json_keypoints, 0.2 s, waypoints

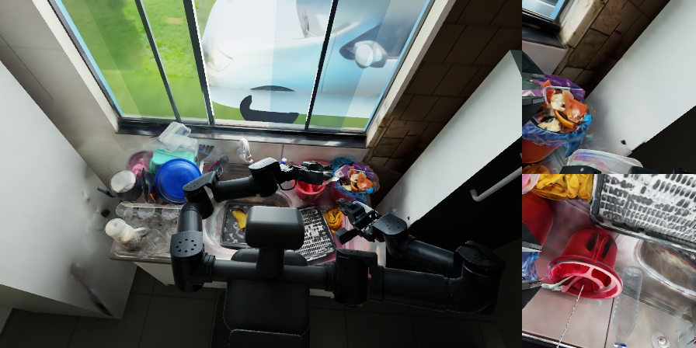R 359 -297 313, 72 41 -56, 40 42 82, 29. L 448 -226 414, 30 -88 -38, -75 2 -66, 17. Camera -182 21 1385, 53 2 -85, 7 -100 1
{"right": {"points": [272.2, -345.9, 379.7, 348.8, -306.9, 292.4, 368.3, -286.2, 332.7]}, "left": {"points": [411.7, -120.7, 459.4, 433.9, -225.5, 402.3, 461.5, -226.3, 426.4]}}

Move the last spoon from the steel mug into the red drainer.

{"right": {"points": [272.2, -345.9, 379.9, 348.6, -307.0, 292.3, 368.4, -286.0, 333.1]}, "left": {"points": [413.2, -129.5, 455.6, 441.9, -234.4, 404.1, 457.0, -234.9, 417.2]}}
